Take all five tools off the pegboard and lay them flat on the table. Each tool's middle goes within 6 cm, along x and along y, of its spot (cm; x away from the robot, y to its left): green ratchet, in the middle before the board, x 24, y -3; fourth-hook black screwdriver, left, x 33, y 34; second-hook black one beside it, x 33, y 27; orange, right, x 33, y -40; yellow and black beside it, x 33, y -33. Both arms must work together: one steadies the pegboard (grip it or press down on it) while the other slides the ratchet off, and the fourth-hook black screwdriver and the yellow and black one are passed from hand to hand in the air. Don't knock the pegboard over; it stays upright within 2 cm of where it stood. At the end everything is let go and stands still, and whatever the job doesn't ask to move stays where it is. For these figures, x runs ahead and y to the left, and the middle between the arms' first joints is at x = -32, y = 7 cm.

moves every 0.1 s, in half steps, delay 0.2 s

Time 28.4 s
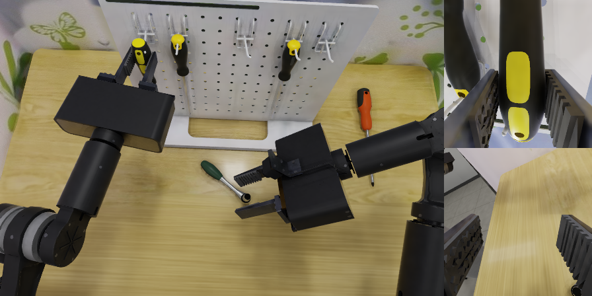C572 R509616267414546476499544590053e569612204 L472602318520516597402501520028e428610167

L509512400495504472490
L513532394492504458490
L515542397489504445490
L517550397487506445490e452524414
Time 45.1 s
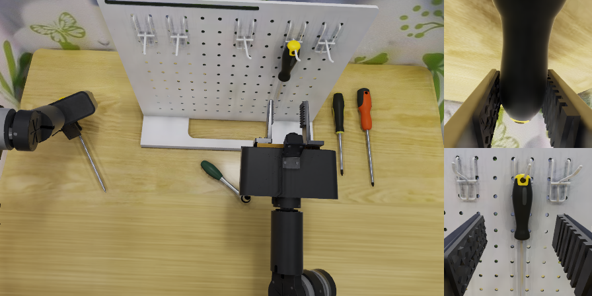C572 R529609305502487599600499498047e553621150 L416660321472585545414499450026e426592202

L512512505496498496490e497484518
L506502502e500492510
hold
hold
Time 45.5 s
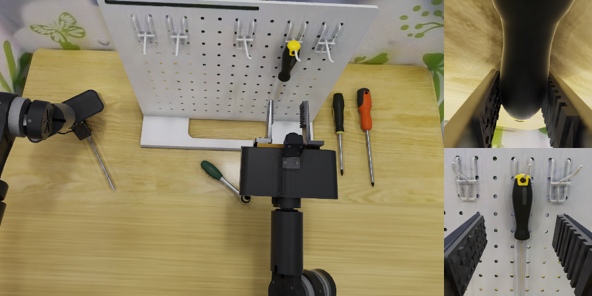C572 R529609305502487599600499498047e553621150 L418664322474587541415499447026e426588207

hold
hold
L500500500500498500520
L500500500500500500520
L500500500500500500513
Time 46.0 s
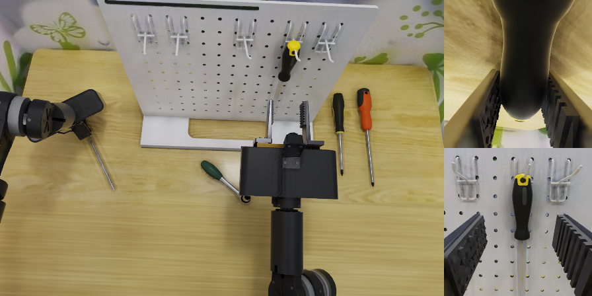C572 R529609305502487599600499498047e553621150 L418664322474587541415500447032e426588207

hold
hold
hold
L504482494498502500500
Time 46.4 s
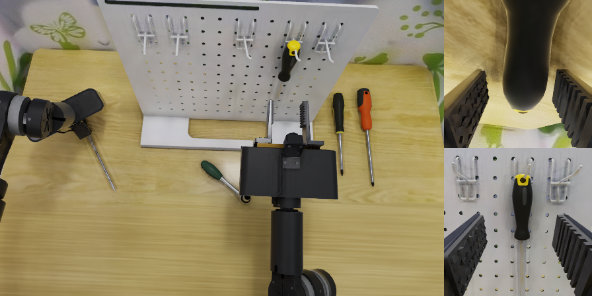C572 R529609305502487599600499498047e553621150 L418663322474587541415500447045e426588207

L511464486
L534446466492512492500
L549434448485526487500
L561444435493534482500
L574458425501540474500
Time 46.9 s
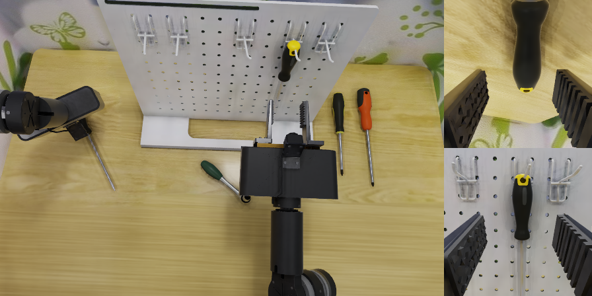C572 R529609305502487599600499498047e553621150 L424652315483591537410501456045e428592201

L578470416511540471500e496566406
L576474414519536469500e495566392
L572476407524532467509
Re512504505 L572474407526528465509
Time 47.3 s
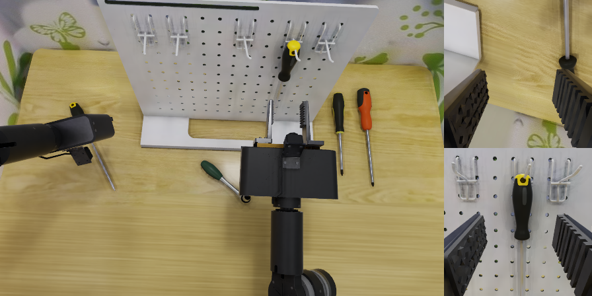C572 R529609305502487599600499498047e553621150 L443642299517588545404525487045e428602183

R501494522e509504524 L575476405526522467500e478548377
R500488544 L577476406526520467500e458550376
R505480562 L569482405525516473500
R506478574 L571482405525510473500
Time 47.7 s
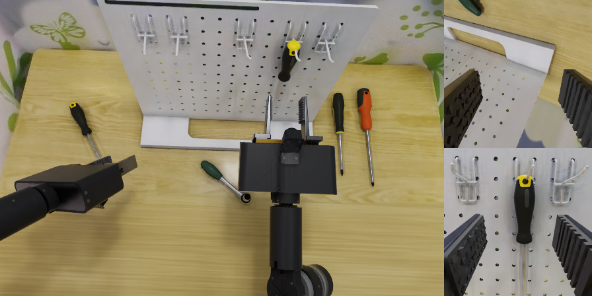C572 R528608309501487599600499498047e553621155 L460633281548567556414549514053e427611158

R505480562 L572482407519502473500e466516376
R504486544 L568486409513496477500e455512386
R502490536 L547496432509496486500
R502492534 L532502453500492492500
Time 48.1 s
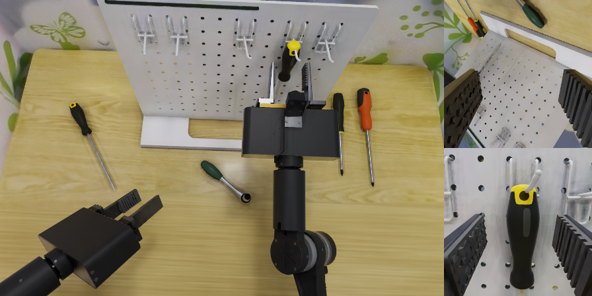C572 R529605321502487599600499498047e552620166 L475626264560545566426562525053e422614135

R501496520 L517500477498494496500e487502475
R502498506 L508500490e476512499
hold
hold
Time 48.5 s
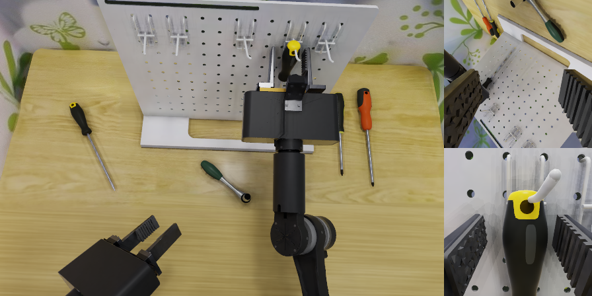C572 R529604326502487599600499498047e552620171 L480627257560543568428565523053e420614125

hold
hold
hold
hold
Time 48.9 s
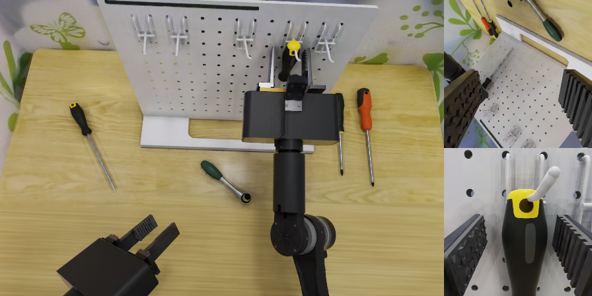C572 R529604326502487599600499498047e552620171 L480627257560543568427565523053e419615125

hold
R502498500500500500486
R504500500500500500486
R502500500500500500461
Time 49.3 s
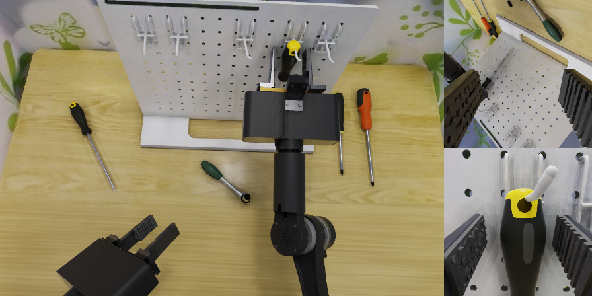C572 R530604326502487599600499498039e552620171 L480627257560543568427565523053e419615125

R500498500500500500465
R500498500500500502476
R500500500500500500476
R500500500500500500476
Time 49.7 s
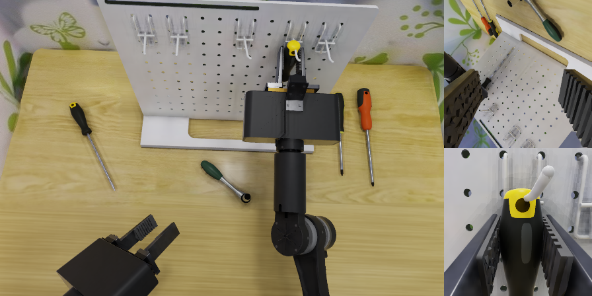C572 R530604326502487599600499498025e552620170 L479627257560543568427565523053e419615126

R500496490
R499492480
R500492466
R500492456
R498494450
R499494446
